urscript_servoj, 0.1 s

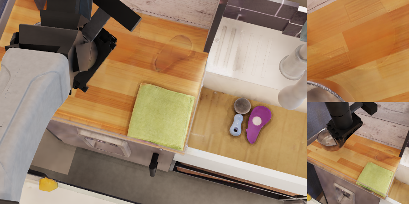R joints 8 97 64 -36 -1 31, 337 70 75, 35 6 -93, -36 -91 -19, 5. Camera 152 -120 769, 24 6 -97, 26 -97 0
servoj([0.1326, 1.6985, 1.1206, -0.6283, -0.0131, 0.5421])
rq_move(239)

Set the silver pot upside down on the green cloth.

servoj([0.1349, 1.6806, 1.1472, -0.6618, -0.0188, 0.5355])
rq_move(255)
